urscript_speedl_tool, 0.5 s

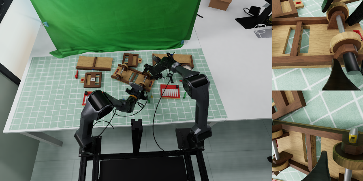R 86 899 616, -47 86 19, 79 50 -35, 63. L 32 906 506, 34 50 79, 91 4 -41, 34. Camera 951, 1 88 48, 100 -1 0

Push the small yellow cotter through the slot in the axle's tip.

speedl(in_tool([0.007, 0.003, -0.052, 0.00, -0.01, -0.03]), a=5) # right
rq_move(92) # right
speedl(in_tool([0.000, 0.002, -0.056, -0.02, 0.01, -0.01]), a=5) # left
rq_move(164) # left
